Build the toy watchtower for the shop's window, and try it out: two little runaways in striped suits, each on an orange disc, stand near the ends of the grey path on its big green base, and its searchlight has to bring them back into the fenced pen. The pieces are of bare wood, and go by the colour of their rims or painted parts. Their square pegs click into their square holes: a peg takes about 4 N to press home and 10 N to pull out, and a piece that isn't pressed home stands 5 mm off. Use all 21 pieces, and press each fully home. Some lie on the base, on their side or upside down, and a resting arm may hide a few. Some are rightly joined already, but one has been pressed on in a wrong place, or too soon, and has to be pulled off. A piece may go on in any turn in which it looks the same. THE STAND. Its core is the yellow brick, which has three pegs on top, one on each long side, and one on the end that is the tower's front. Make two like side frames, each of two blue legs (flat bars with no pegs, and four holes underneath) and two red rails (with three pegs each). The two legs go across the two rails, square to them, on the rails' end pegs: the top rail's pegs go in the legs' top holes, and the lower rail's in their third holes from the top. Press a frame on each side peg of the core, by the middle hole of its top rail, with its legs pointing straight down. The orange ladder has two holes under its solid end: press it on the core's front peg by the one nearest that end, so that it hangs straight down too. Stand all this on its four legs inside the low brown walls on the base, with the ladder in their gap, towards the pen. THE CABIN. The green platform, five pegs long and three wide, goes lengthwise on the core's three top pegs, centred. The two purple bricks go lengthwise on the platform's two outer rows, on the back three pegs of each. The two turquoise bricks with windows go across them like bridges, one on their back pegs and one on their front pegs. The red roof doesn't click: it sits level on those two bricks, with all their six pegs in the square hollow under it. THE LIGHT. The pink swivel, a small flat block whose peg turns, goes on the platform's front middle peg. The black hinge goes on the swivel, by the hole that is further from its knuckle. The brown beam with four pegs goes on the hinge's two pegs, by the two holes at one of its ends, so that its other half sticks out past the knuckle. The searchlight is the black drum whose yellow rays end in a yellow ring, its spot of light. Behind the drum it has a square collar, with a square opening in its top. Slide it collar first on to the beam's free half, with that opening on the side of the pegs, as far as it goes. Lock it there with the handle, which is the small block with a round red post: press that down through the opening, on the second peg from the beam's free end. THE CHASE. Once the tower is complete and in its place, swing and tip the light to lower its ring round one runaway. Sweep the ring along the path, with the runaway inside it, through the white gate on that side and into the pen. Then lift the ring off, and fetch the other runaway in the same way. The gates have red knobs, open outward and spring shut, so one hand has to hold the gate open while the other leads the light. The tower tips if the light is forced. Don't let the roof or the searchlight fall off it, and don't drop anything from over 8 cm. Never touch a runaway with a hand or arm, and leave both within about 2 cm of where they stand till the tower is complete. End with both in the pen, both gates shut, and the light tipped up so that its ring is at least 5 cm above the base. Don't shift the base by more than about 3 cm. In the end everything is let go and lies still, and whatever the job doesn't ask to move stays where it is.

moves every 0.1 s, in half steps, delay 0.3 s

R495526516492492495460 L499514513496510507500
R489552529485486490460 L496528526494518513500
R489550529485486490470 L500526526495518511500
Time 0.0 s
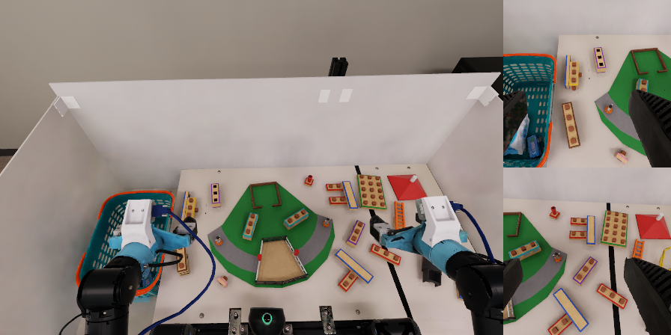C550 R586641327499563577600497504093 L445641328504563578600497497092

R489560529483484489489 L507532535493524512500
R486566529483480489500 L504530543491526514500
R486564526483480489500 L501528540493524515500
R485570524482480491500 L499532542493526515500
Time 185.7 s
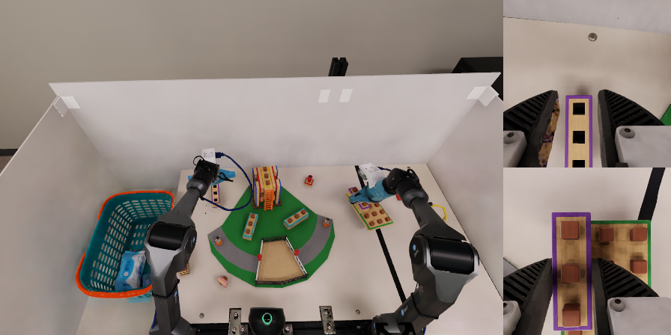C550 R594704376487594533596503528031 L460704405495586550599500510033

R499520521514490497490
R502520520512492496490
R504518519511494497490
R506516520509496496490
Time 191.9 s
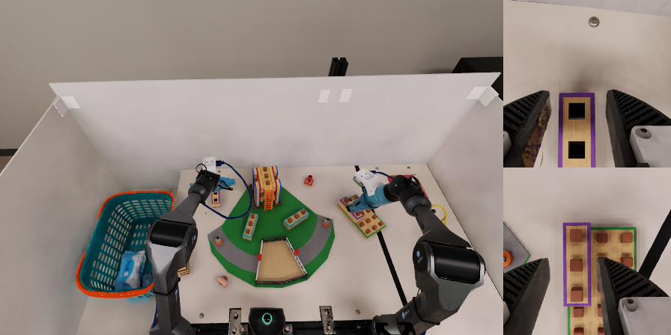C550 R590704374480591535588501547042 L460715405496586551599499510049

L498502499499500502464
L500500500499500502469
L500502500500500500470
L498502499500500500470
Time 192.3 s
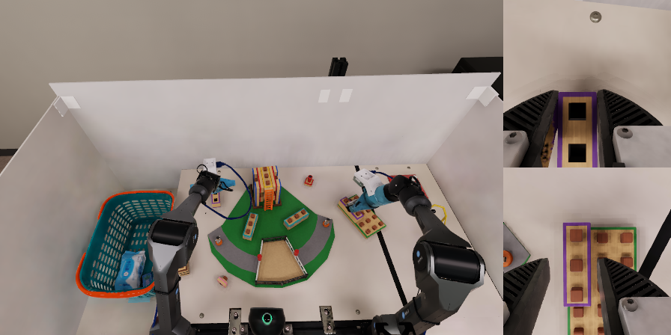C550 R590704374480591535588501547042 L459716405495586550599500510031

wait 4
L501480498497498493490
L502458497495494485490
R486486496495508511507 L511432493492490471490
R473472495492516524507 L521410489491486461490
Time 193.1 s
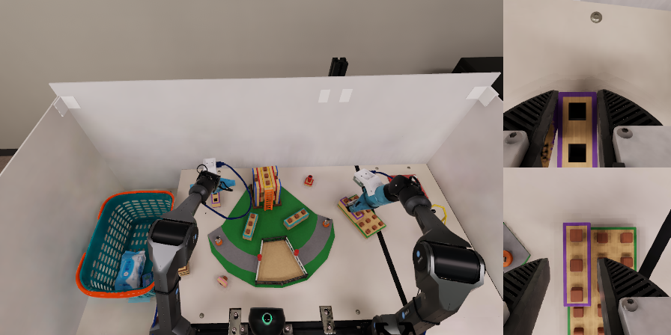C550 R590704374480591535588501547042 L459716405495586550599500511031

R474474496491516522500 L520420491494490468490
R471472494490518527500 L527414491496490469490
R469470493489520529500 L531410489493492465490
R472474492490518527500 L531418489494492468490
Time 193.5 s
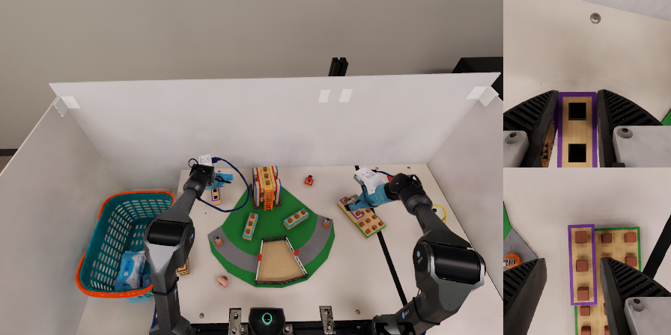C550 R588702373477591534590506543048 L460710403503589545598488517031

R469468493488518530500 L535410486493492465490
R467464493487520532500 L537404486493492462490
R470472495490516527500 L532418487494494468490
R468470494489520529500 L543420484493494462490
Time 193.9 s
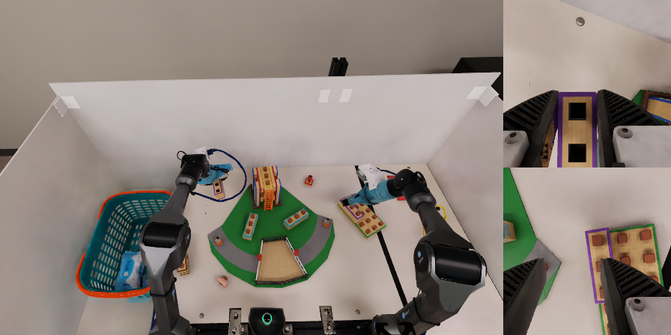C550 R585697373468589532592521533049 L464700402515590541594474523031

R467466493487520532500 L556420483492492460490
R473470495490516527500 L550432484493494465490
R471470494490516527500 L561440482493496465490
R469470493489518529500 L573446477492496464490
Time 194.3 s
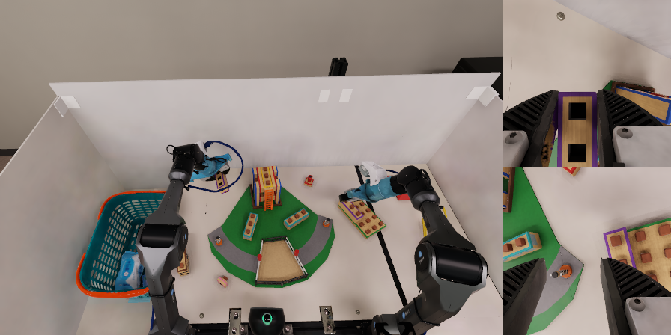C550 R580692372459586531591535522049 L468690401528588538587460528031

R471470494490518527500 L576450477493498465490
R469466493490518527500 L584454475495498464490
R468466494492520528500 L596458471493498462490
R469468493492520528500 L598462472495498464490
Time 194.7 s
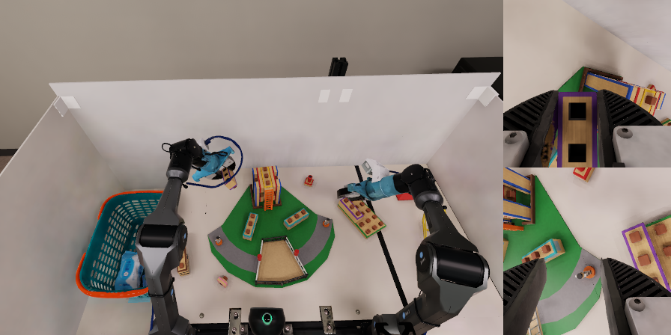C550 R576687372450581532586550508049 L477683399543583535576446536031

R469470493492522528500 L601460474496498462490
R469474490489522529500 L600460476496498462490
R470476491489520529500 L598458476496498462490
R470474491489520529500 L598454476497496460490
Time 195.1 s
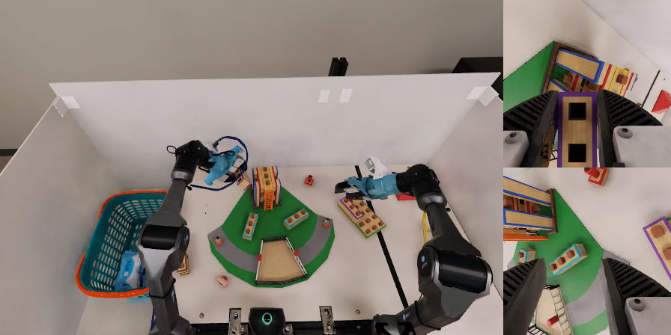C550 R572682372445576535581559499049 L489682395554578531567437540031

R469474490488520530500 L598450476497496460490
R470476491488518530500 L592448478497498460490
R468474491487518532500 L590444476497498460490
R466472490487518532500 L591440475497498460490
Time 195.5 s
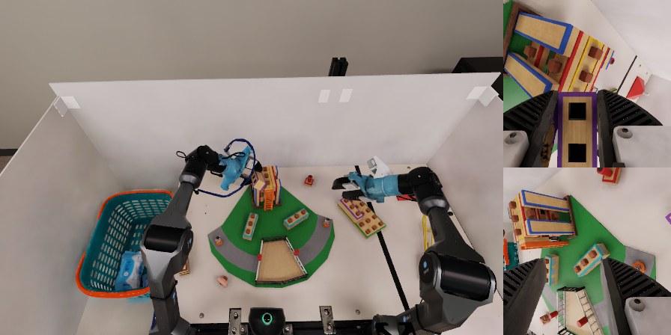C550 R568676371439569539570570486049 L505680391568567529552428545031

R467474489488516530500 L583442477497500463490
R465472488487516532500 L583438474498500461490
R464470489486516534500 L585436473496500457490
R468474491486514529500 L571442476497500463490
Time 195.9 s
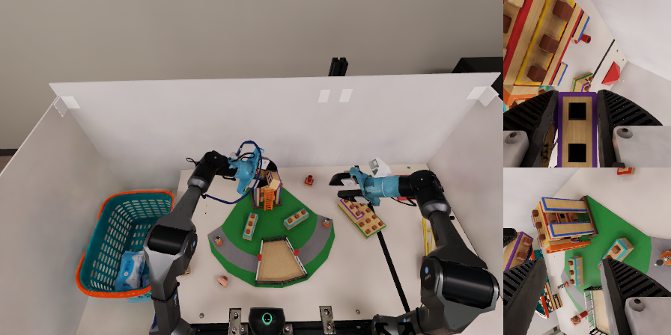C550 R564672370434562542558578477049 L517677389578556528539422549031

R463468491484512533500 L573434475497502460490
R457462490485512535500 L573432475498502458490
R458464488485510531500 L563438478497502463490
R455464488486510534500 L540454485500500474490
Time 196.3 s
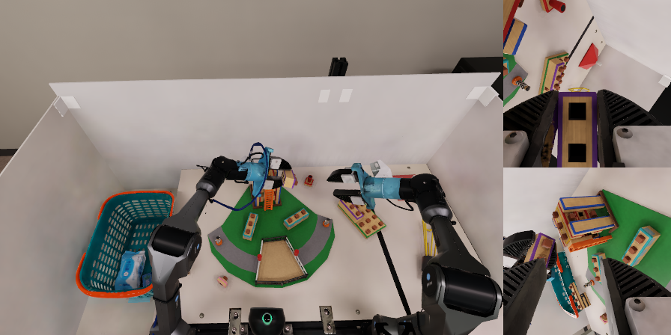C550 R560667369429554545543584467049 L529671385587542526524418552031

R459466491485512531500 L520470491501500487490
R462470493486514529500 L510480495503500492490
R469476497486516529500 L508480495501500494490
R474480500487518528500 L506480494501502494490
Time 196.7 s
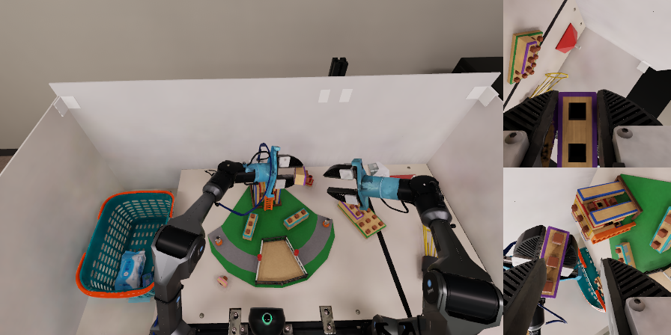C550 R555660368424545547527587459049 L537665383592529526511416554031

R477486502488516526500 L507480493501502494490
R483490501492512521500 L507482493
R483496504493512519500 L507486493
R482500505491510518500 L503490495
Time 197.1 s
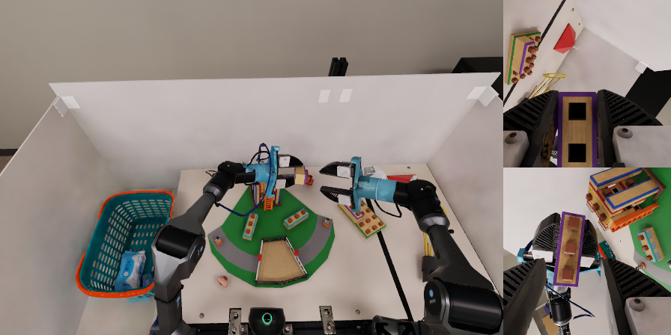C550 R550656368422538551511587452049 L537665384592528527510416554031

R481502507490512520500 L500492496
R480504509490512520500 L499494497
R487504506493510515500 L499494497
R492504505496506510500 L499494497
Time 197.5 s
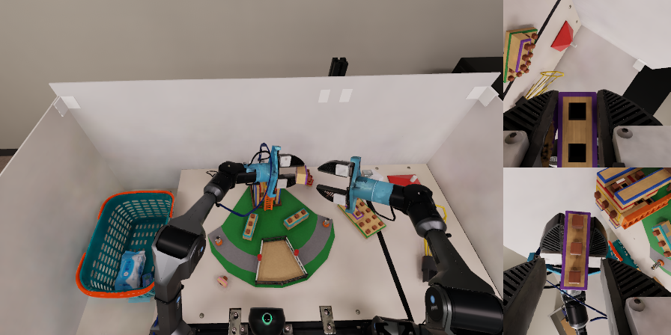C550 R548654368423532555500586449049 L538664383593526527508416554031

R497504501497502505500 L499494497
R496504500
R497506498
R497506498
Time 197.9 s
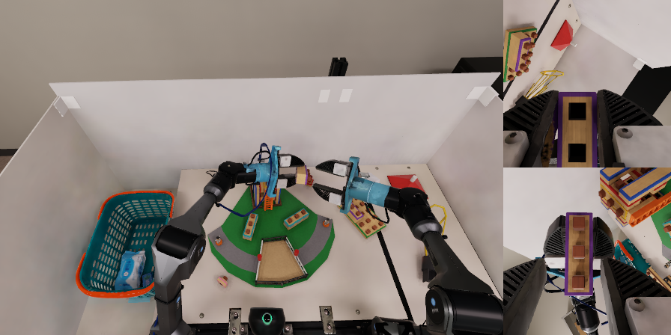C550 R546654370424529558492584447049 L538663383593526527509416553031

R497506498
R497504498
hold
hold
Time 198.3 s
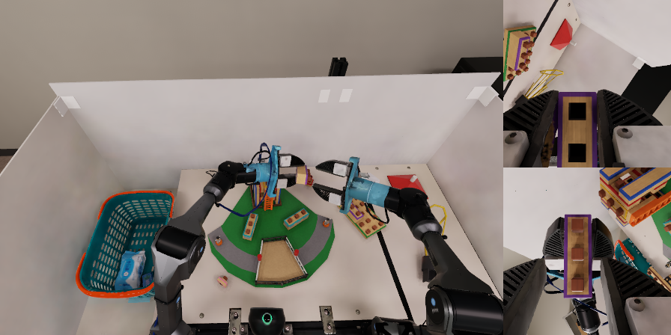C550 R546655370424529558491584446049 L538663383593526526509416553031

hold
R487506509501500503500
R476510516502498504500
R478510517
R481512519
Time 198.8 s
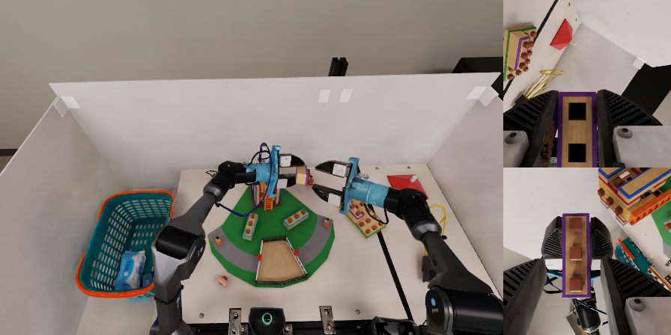C550 R545655369423529557491584446049 L538663383593526526509416553031

R484512518
R483510520
R484506518
R487502518
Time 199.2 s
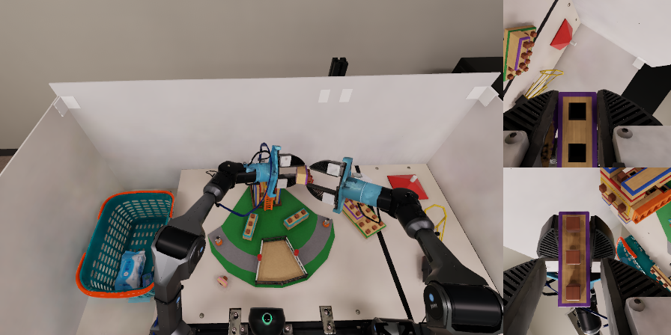C550 R541656371422527557490584446049 L538663383593526526509416553031

R488498519
R489498517
R492498516
R493496515
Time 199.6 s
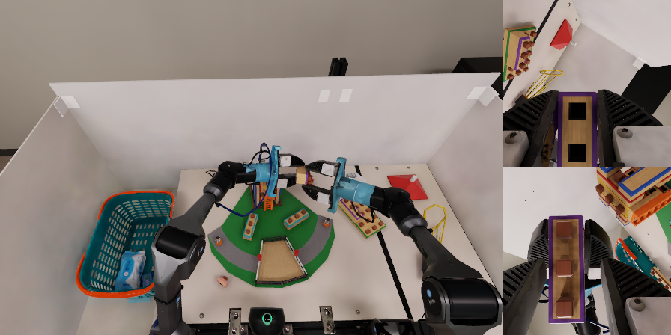C550 R538658373422528556490583445049 L538663383593526526508416553031

R497494512
R499494509
R500494507
R500494507
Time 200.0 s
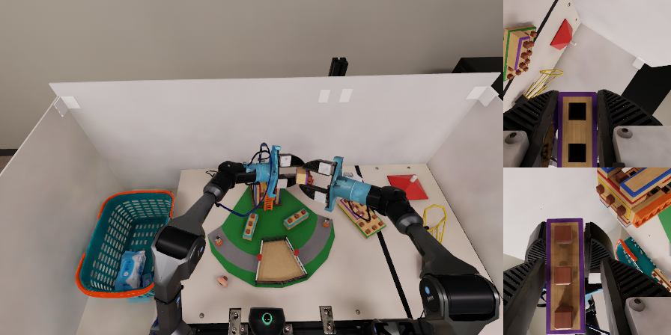C550 R537659374422528557490583445049 L538663383593526526508416553031

R500494507503500499460
R501496506503500499460
R501498503500500500464
R502502501500500500470
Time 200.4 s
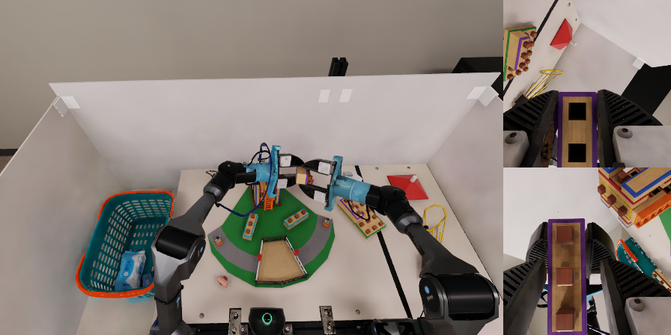C550 R537659375422527557490584446036 L538663383593526526509416553031

R502502501500500500469
R502502501500500500469
hold
hold
